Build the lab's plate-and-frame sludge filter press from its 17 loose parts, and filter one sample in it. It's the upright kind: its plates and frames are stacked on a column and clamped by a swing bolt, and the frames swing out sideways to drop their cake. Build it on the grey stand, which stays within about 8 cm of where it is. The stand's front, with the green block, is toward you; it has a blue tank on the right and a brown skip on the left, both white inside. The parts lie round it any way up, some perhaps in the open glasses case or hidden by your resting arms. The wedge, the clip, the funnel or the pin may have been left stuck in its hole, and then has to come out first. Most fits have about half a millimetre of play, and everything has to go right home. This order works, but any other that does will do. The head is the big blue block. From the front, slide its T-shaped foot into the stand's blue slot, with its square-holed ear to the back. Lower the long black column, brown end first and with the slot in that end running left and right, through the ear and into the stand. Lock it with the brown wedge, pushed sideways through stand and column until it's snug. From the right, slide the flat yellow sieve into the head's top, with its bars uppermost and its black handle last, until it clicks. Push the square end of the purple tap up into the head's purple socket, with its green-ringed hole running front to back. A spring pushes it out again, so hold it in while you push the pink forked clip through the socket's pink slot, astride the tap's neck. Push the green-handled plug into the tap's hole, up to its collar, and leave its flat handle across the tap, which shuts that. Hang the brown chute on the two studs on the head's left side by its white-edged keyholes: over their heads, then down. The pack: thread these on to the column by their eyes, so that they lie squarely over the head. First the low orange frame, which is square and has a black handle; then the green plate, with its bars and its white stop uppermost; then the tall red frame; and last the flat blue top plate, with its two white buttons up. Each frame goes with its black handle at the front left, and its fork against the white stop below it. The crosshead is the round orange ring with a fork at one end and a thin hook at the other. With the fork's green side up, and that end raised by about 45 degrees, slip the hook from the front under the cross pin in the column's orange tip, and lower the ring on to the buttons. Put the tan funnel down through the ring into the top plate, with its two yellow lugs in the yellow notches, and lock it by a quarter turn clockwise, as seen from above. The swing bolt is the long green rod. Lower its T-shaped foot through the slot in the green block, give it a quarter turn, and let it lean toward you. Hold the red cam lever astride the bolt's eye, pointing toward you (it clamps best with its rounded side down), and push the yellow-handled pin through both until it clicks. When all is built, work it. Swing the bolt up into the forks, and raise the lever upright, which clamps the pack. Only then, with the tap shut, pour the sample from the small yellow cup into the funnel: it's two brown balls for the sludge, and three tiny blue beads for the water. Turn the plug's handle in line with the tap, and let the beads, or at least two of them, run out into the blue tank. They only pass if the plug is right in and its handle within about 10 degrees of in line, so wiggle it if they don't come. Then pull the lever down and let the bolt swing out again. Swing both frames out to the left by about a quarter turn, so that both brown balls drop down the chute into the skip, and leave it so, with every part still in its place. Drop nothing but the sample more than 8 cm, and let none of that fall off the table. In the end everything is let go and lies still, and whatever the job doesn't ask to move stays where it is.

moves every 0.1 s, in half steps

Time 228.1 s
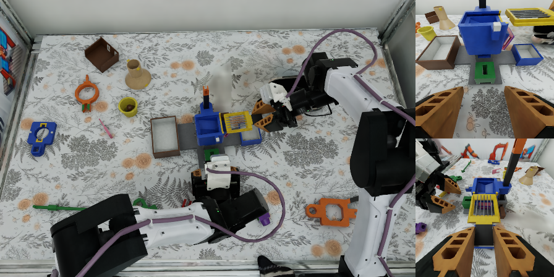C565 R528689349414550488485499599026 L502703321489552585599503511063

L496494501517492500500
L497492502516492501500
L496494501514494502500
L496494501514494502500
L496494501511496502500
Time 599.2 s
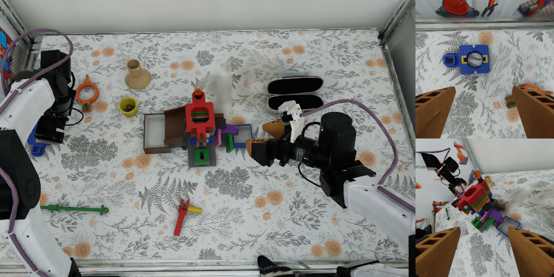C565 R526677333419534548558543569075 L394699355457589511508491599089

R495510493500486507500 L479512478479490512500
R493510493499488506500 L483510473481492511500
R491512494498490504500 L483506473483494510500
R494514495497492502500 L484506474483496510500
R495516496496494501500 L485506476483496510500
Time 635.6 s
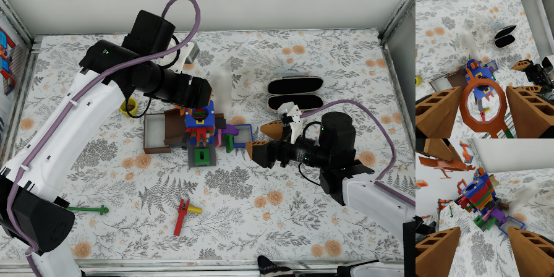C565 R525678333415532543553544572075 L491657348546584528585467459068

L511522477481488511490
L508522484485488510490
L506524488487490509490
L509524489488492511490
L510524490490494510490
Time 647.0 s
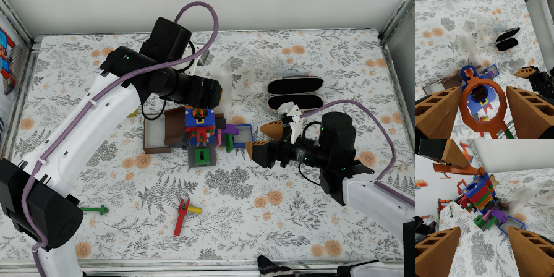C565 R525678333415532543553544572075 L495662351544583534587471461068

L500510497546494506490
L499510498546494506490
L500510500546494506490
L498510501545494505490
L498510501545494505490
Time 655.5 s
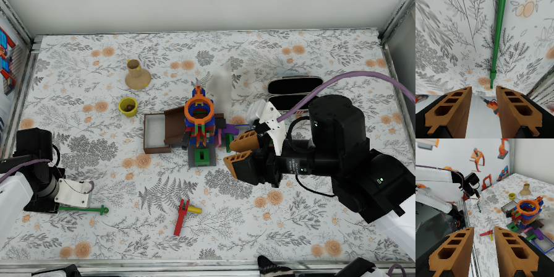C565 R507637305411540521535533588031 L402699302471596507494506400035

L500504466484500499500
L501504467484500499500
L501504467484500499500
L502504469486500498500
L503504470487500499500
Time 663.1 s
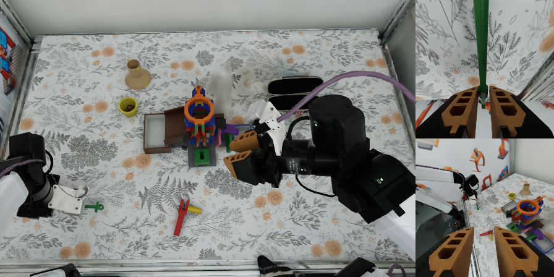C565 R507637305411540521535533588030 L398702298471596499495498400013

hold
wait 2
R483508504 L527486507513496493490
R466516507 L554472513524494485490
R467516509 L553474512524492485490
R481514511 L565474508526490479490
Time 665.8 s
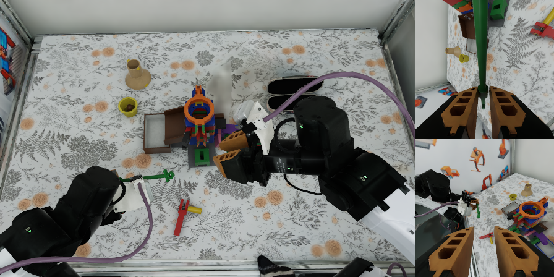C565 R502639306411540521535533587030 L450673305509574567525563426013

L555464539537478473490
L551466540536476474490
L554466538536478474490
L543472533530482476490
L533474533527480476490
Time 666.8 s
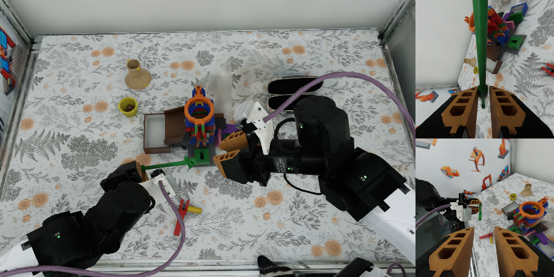C565 R502639306411540521535533587030 L462665309512556582539573444013

L527486520517488483490
L527486520517488483490
L521488519516490484490
L517488517514490485490
L513490515512492486490
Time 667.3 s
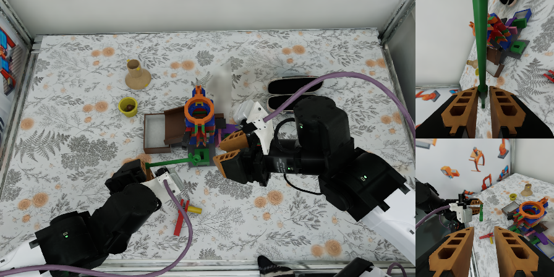C565 R502639306411540521535533587030 L465664310511552585542575449013

L512492513511492487490
L514494512510492486490
L514494512510494486490
L513496511509494489490
L509492509507496490490
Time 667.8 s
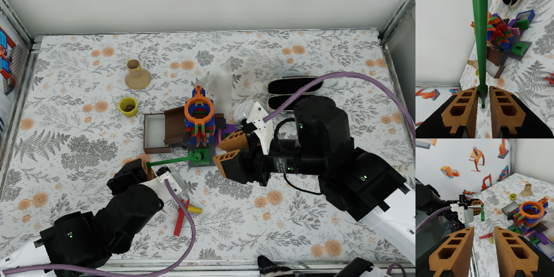C565 R502639306411540521535533587030 L465664311510550586545575451013

L509488509506498491490
L506490505504498492490
L502494503
hold
hold
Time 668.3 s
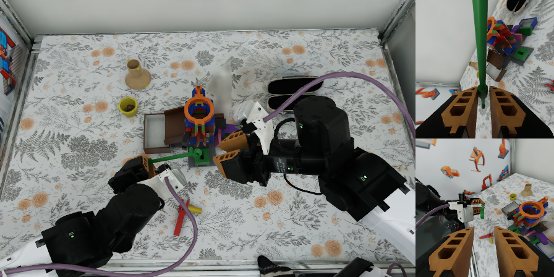C565 R502639306411540521535533587030 L467663312511547588549574454013

hold
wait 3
R484506502500496500500
R470510502500492500500
R472510503500492500500
R473504504
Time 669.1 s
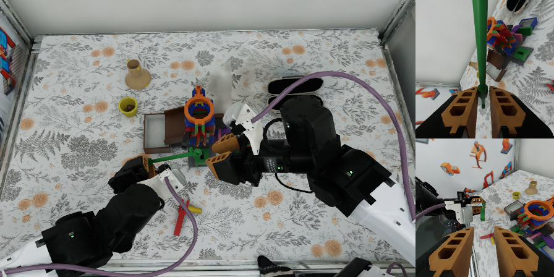C565 R499643306411542517533534588030 L467663312511547588549574454013

R476494505505498504500
R479492505505498504500
R481496508
R484498512
R483498510
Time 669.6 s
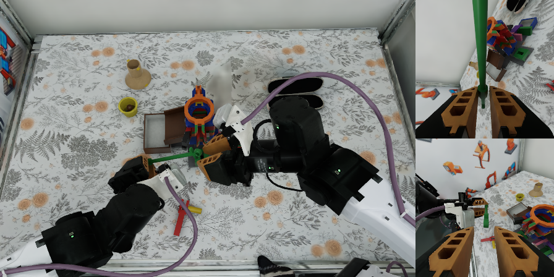C565 R495644306410541514529534589030 L467663312511547588549574454013

R487498512
R489498515503508500500
R488500518503508500500
R487500517503508500500
R492500516502508499500
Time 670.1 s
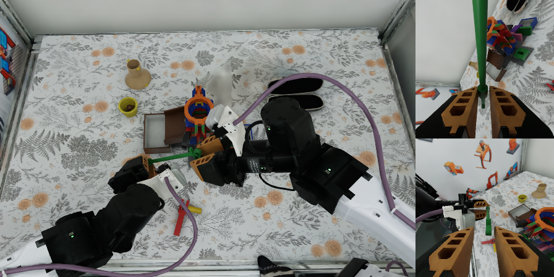C565 R491644306409540513528534590030 L466663312511547587549574454013

R499498516502508499500
R502496516502508499500
R503496515503508500500
R503496515504508499500
R502496513502508499500
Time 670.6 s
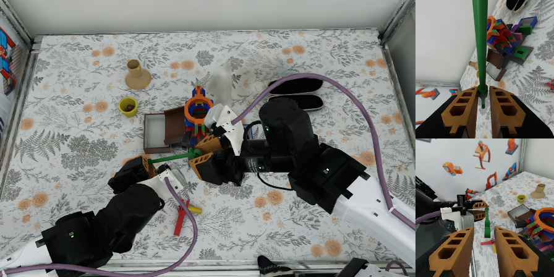C565 R491644307410540515530534589030 L466663312511547587548574454013

R501496509
R502496506
R500494503
R500494500
R500494500
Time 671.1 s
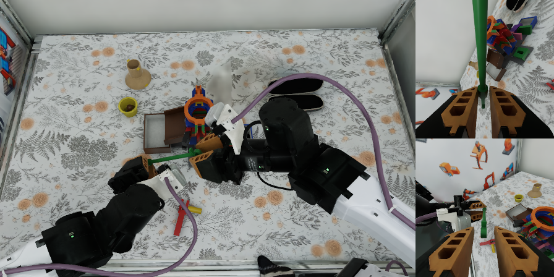C565 R492645308410541517532533589030 L466663312511547587548574454013

R500494500
R499494498
R499494498
R500496500
hold
hold
hold
hold
R500500500501500502500
R500496500504500502500
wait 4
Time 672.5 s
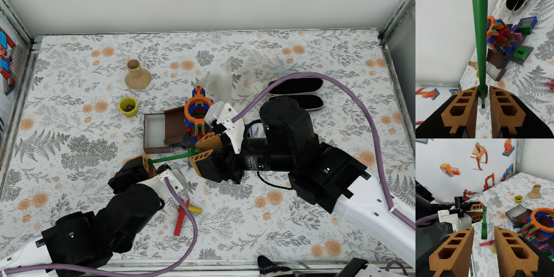C565 R491644308410540517532533589030 L466663312511548587548574453013

R500496500504500502470
R500496500502500503470
R500498500502500503488
R502498499501500502492
R502498499501500502492
R500498500501500502492
hold
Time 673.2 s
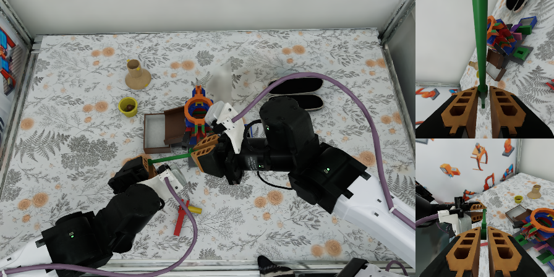C565 R491644308410540518532533589008 L466663312511548587548574453013

hold
hold
hold
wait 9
L500500500502500499514
L502500499502500499512
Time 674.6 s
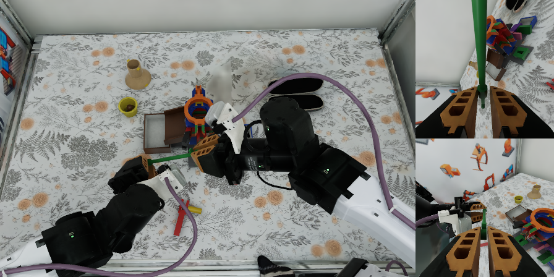C565 R491644308410540518532533589008 L466663312511548587548574453015

L501500502502500499510
R503504498 L501498502
R503504498
R503504498
R500504497
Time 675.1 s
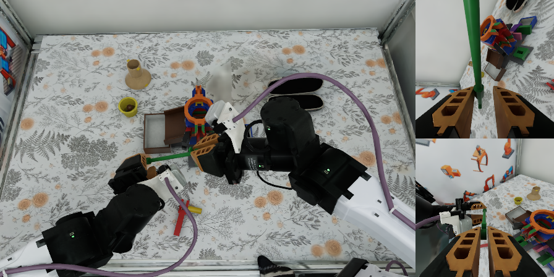C565 R491643308410539518532532589008 L466663312511547587548574454025

R500504497
R500504497 L500496497
R502504499 L498496494
R502504499 L498492487
R502504499 L497488478
R500504497 L493484470
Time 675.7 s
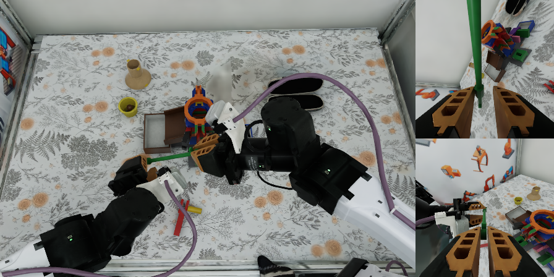C565 R491643308410539518532532589008 L467662311513546588549574454025

R502504499 L488484467
L487484468498496504500
L486482473498496504500
L483476480500494503500
L481472484501492502500
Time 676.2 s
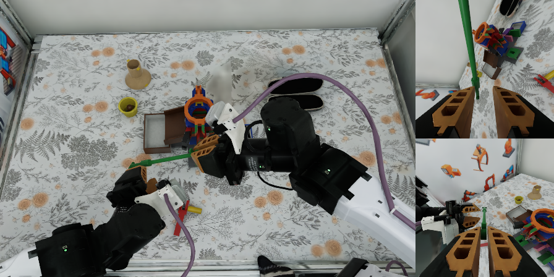C565 R491643308410539517531533589008 L467662305515548587547574451025

L482470486501492502500
L482472486501492502500
L482474488501492502500
L483478493503492500500
L483478497504492502500
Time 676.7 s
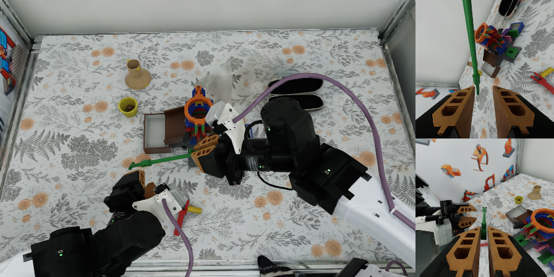C565 R491643308410539517531533589008 L467660302515548586547573451025

L484478499504492502500
L486480500504492502500
L487480499503492500500
L488478501503494500500
L491482501
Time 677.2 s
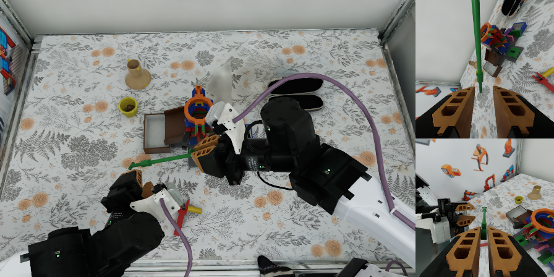C565 R491643308410539517531533589008 L466658302513547587548574453025

L493492500
L494498499
hold
hold
hold
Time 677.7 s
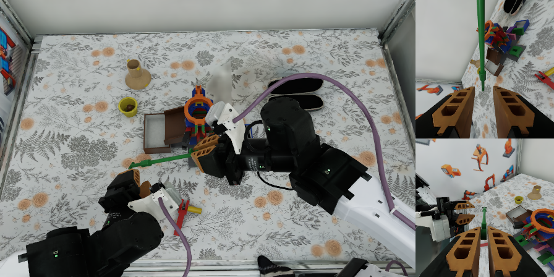C565 R491643308410539517531533589008 L465658302511547588548575454025

hold
R501508509505494487492 L504518509493508487500
R503514518511488470492 L504538517488514477500
R503520525513484459492 L509556523483522466500
R507532530514482451492 L521570522479532464500
R516550526510482446492 L537570520479540461500
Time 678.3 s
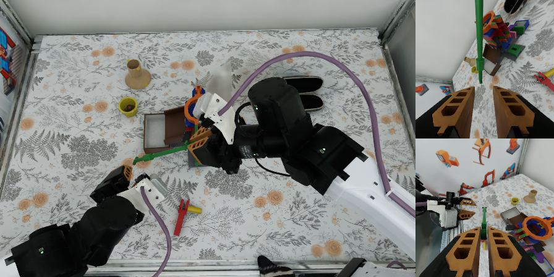C565 R490642312415551515528518594008 L460665306518552583557563448025

R521558522508482443492 L548564520481544457500
R523556518505482445492 L553558516483548453500
R523552515504484448492 L555552515486550449500
R524550513503484449492 L557546514487550448500
R523550511503484449492 L558542513490550448500
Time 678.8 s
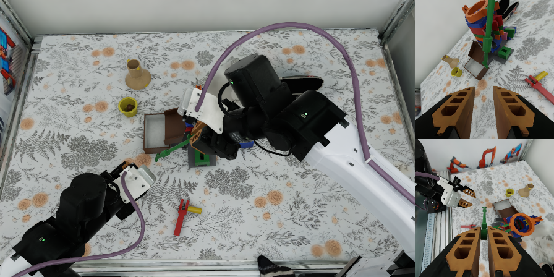C565 R491645317429569513522504597008 L459678311538556574564542435025

R521548509502484452492 L558540513492552447500
R523548508501484453492 L551542510492552447500
R520546500499486457492 L547534511495550445500
R516542498498486460492 L546526509499550444500
R515542494496488463492 L545516507503548446500
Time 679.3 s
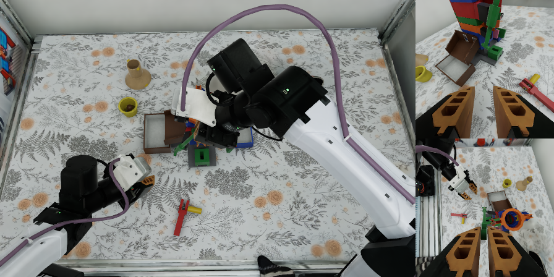C565 R493648322446583514513492599008 L463694317564554555560509420025

R513538493497490468492 L540506504507544448500
R513536491495492472492 L535494497510538456500
R514536495495492472492 L526480489513530466500
R513534501496494471492 L522474482514524475500
R512536503496494471492 L518476480512520482500
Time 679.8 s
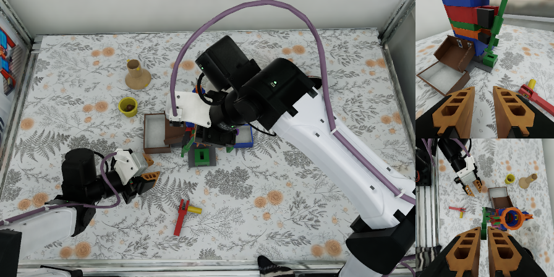C565 R493650322454588513506489599008 L466695320578541547551500414025

R515536504496494471492 L512488479507516485500
R516536506499496471492 L508496477502514489500
R517534507499496471492 L507500478500512490500
R517534510501496470492 L507502478501512492500
R512532503497494472492 L508502480501510494500
